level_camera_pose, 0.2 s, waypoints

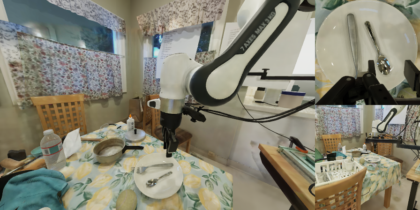R 51 277 335, -1 100 0, 17 1 -99, 42. Camera 434, 1 26 96, 100 -4 0
R513569334499600500517501401042

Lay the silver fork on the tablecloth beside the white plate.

R508574338500600500522501402042
